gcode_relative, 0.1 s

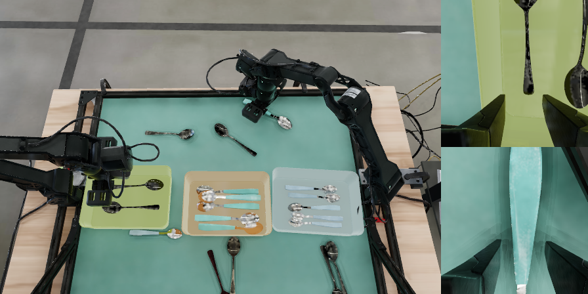R 308 -140 16, 0 0 -100, 81 -58 0, 34. L 36 319 101, 12 -2 -99, -99 0 -12, 30. Camera -290 -16 1016, 42 2 -91, 0 -100 -2

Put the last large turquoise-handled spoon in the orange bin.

T1 G91 G1 X-0.3 Y-0.3 Z-0.8 A0.0 B0.0 C0.0 S35.0
T2 G91 G1 X0.0 Y0.0 Z0.0 A0.0 B0.0 C0.0 S30.3
